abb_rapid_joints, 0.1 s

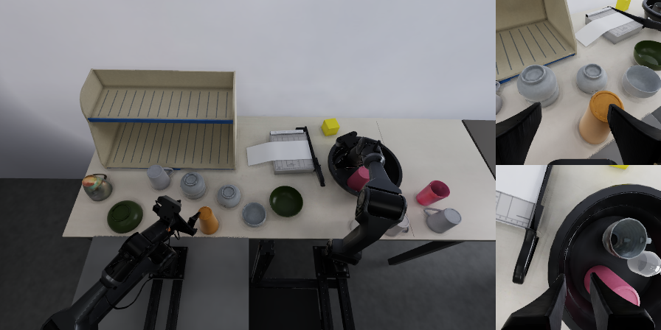R joints -14 94 -64 6 47 -42, 352 -393 152, 30 -2 -95, 36 -92 14, 27. L joints -36 10 -12 10 42 -9, 142 223 183, 70 -40 -59, -52 -85 -4, 77. Camera -181 33 1017, 52 -2 -86, -1 -100 2
T_ROB_R: MoveAbsJ [-13.9,94.4,-64.2,5.7,46.9,-42.3], vmax, fine, tool0;
T_ROB_R: g_MoveTo 27.2;
T_ROB_L: MoveAbsJ [-36.2,10.2,-12.3,10.4,42.5,-9.2], vmax, fine, tool0;
T_ROB_L: g_MoveTo 76.7;

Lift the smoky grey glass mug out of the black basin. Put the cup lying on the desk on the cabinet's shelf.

T_ROB_R: MoveAbsJ [-15.1,103.6,-76.3,3.7,55.2,-47.8], vmax, fine, tool0;
T_ROB_R: g_MoveTo 26.0;
T_ROB_L: MoveAbsJ [-41.8,13.2,-14.0,9.8,44.8,-10.9], vmax, fine, tool0;
T_ROB_L: g_MoveTo 75.5;
